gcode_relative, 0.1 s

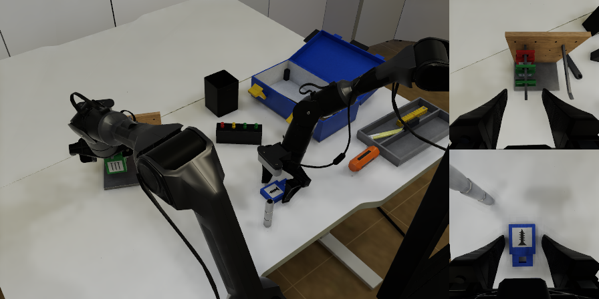R 283 27 17, -1 33 -94, 100 -1 -1, 68. L 508 340 123, 47 -20 -86, -38 -92 1, 62. Camera -230 524 803, 61 -41 -68, -56 -83 0

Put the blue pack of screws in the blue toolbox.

T1 G91 G1 X0.3 Y-0.5 Z1.2 A0.0 B0.0 C0.0 S68.0
T2 G91 G1 X0.0 Y0.0 Z0.0 A0.0 B0.0 C0.0 S63.3
